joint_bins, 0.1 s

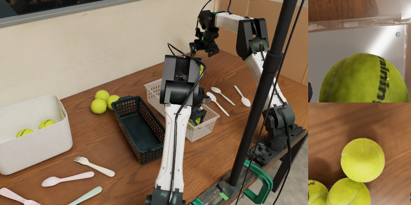R joints -19 141 134 -57 1 7, 545 -448 112, 38 -15 -91, -44 -90 -3, 92. L joints -48 139 115 -70 19 51, 265 -112 35, -30 -15 -94, -95 14 28, 91. Camera -193 437 655, 63 -49 -60, -61 -79 1

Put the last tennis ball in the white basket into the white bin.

128 128 128 128 128 128 255 128 128 128 128 128 128 244
